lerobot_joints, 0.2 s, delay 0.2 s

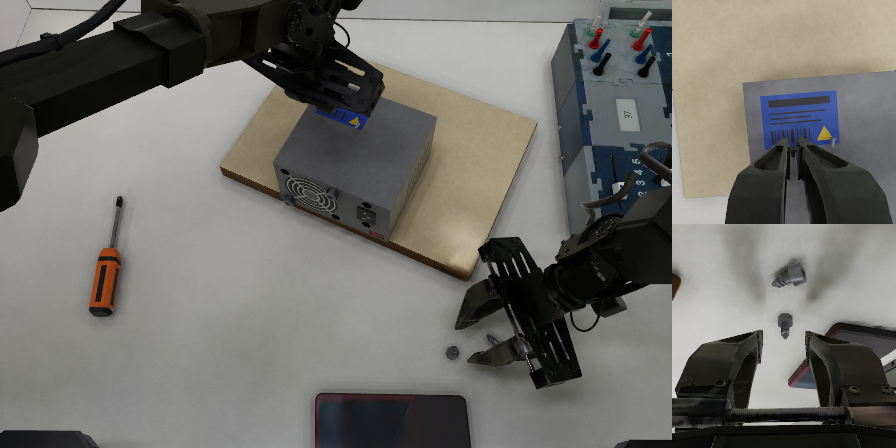R joints 13 11 57 56 36 38, 194 -133 47, -13 48 -87, -96 -26 0, 33. L joints -30 24 3 0 41 -1, 445 28 148, 31 -18 -93, -52 -86 0, 3. Camera 22 -6 677, 44 4 -89, 2 -100 -4
{"right_j1.pos": 13.5, "right_j2.pos": 11.5, "right_j3.pos": 57.1, "right_j4.pos": 55.9, "right_j5.pos": 36.3, "right_j6.pos": 38.4, "right_grip.pos": 46, "left_j1.pos": -30.2, "left_j2.pos": 24.2, "left_j3.pos": 3.0, "left_j4.pos": 0.4, "left_j5.pos": 41.5, "left_j6.pos": -1.2, "left_grip.pos": 5}

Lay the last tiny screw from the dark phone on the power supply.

{"right_j1.pos": 13.5, "right_j2.pos": 11.5, "right_j3.pos": 57.1, "right_j4.pos": 55.9, "right_j5.pos": 36.3, "right_j6.pos": 38.4, "right_grip.pos": 45, "left_j1.pos": -30.3, "left_j2.pos": 26.0, "left_j3.pos": 3.6, "left_j4.pos": 0.4, "left_j5.pos": 40.4, "left_j6.pos": -1.3, "left_grip.pos": 0}
